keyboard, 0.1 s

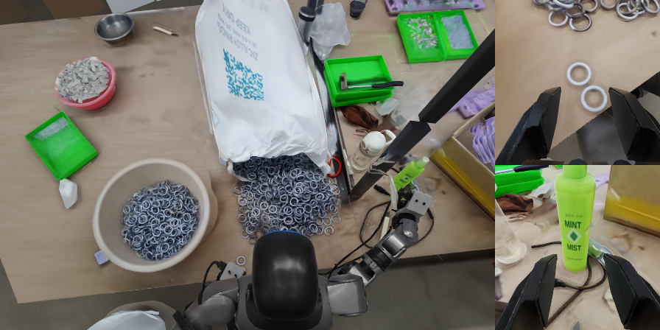R 479 950 301, 38 37 85, 91 1 -41, 41. L -52 1046 84, 32 71 63, 88 3 -48, 43. Camera 1084, -2 92 39, 100 2 0

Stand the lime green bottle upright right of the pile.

R> d1
